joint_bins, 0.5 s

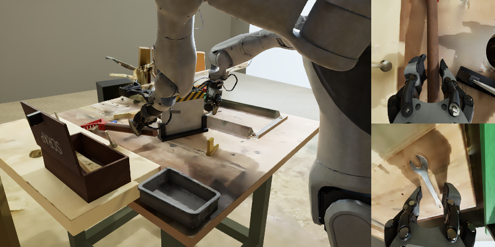R joints -171 85 124 -30 23 -47 46, 586 -165 12, 5 13 -99, 92 -38 0, 44. L joints -31 -61 63 -95 -67 28 14, 565 265 64, 66 8 -75, 11 -99 0, 26. Camera -155 789 427, 64 -67 -37, -73 -69 0

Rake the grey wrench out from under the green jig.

132 130 114 123 136 130 120 0 123 158 129 78 139 148 160 0
